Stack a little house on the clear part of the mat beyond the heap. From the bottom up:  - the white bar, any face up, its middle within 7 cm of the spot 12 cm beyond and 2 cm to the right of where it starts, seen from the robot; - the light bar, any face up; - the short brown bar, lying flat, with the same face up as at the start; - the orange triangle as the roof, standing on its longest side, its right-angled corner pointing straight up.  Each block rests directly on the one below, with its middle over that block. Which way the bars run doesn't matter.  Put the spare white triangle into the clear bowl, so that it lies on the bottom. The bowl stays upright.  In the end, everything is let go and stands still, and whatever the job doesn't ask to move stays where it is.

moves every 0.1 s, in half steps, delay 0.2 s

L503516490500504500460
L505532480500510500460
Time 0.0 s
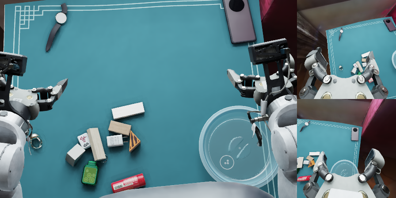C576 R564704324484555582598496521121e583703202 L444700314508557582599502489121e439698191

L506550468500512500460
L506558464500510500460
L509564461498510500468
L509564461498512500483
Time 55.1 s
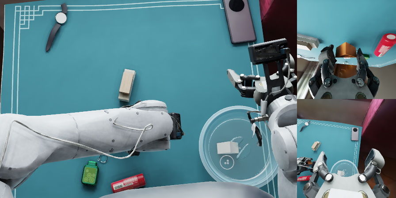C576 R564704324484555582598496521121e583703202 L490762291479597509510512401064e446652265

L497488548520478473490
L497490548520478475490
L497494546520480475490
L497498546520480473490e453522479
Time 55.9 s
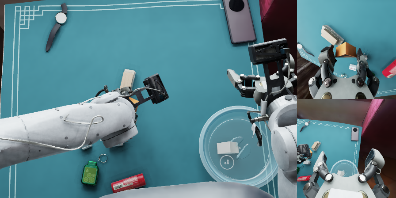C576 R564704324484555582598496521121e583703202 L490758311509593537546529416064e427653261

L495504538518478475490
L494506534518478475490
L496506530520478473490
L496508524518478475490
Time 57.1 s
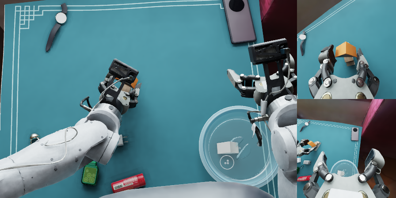C576 R564704324484555582598496521121e583703202 L489758330524555580591516461064e422676242

L498522498518478475490
L498524494516480477490
L501520492509486485490
L500516494500494494490
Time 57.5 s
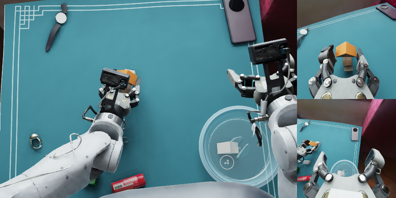C576 R564704324484555582598496521121e583703202 L489760332520538590597504477064e429685235

L500514498
L502514498
L502512498
L502508496
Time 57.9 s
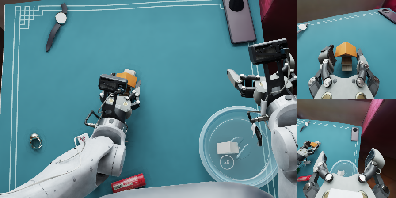C576 R564704324484555582598496521121e583703202 L489763332517535592598500481064e433688233

L502504498
hold
hold
hold
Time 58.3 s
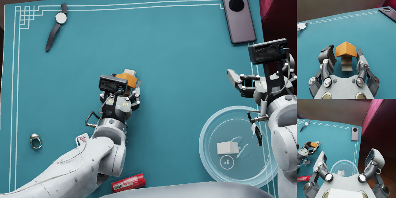C576 R564704324484555582598496521121e583703202 L489764331517536592598500481064e434688233

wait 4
L500500500500500500517
L500500500500500500517
L500500500500500500514
hold
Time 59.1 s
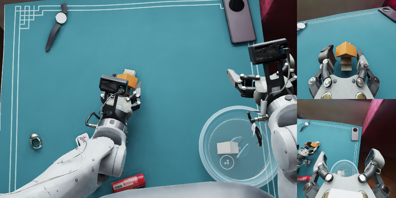C576 R564704324484555582598496521121e583703202 L489764331518536592598500481071e434688233

hold
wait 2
L498482494
L495464488
L487442479
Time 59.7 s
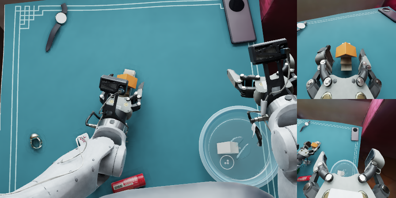C576 R564704324484555582598496521121e583703202 L489764331518536592598500481080e433688233

L482426473
L472414464
L465412457
L459420455e421470460
